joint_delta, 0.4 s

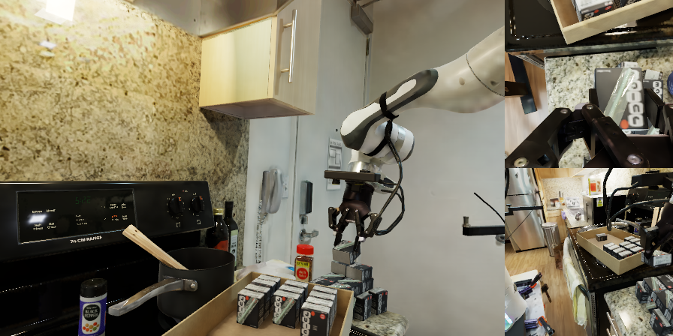R joints -10 6 -31 -110 24 105 57, 470 -280 138, 11 36 -93, 96 -27 0, 48. Camera 330 532 325, 46 -89 0, -89 -46 5

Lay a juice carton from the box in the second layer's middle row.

R384661498617674368375489
